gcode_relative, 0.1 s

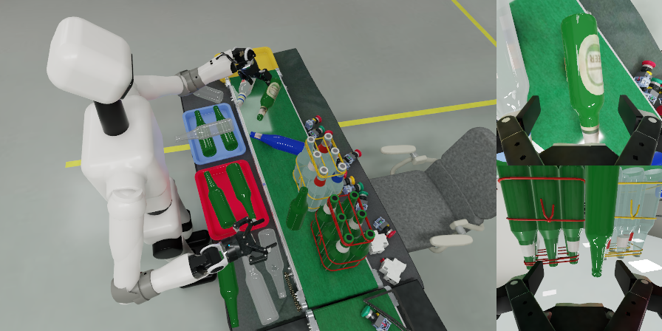R 388 -301 229, 98 20 0, -20 98 0, 88. L 541 420 182, 44 6 -89, 73 -61 32, 88. Camera 227 -661 1215, 13 53 -84, 97 -23 0

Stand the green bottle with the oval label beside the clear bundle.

T1 G91 G1 X0.3 Y0.6 Z-0.2 A0.0 B0.0 C0.0 S88.4
T2 G91 G1 X3.8 Y-0.8 Z-7.9 A0.9 B0.4 C2.2 S88.4
